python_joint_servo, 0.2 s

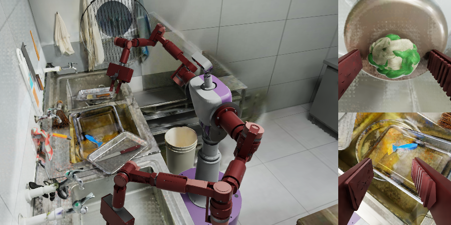R joints 56 34 -18 -99 114 71 5, 535 -326 203, 46 35 -82, 62 -78 1, 41. L joints -24 48 14 -79 -88 79 117, 698 462 -37, 22 10 -97, -43 90 -1, 72. Base. Camera 676 1072 970, -28 -78 -56, -94 34 0
right.servo_j([0.979, 0.597, -0.308, -1.736, 1.986, 1.231, 0.091])
right.gripper.move(0.041)
left.servo_j([-0.416, 0.834, 0.246, -1.382, -1.535, 1.380, 2.049])
left.gripper.move(0.072)
base.move(0.000, 0.000, 0.000)

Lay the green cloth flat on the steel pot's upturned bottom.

right.gripper.move(0.040)
left.servo_j([-0.436, 0.834, 0.238, -1.389, -1.543, 1.408, 2.049])
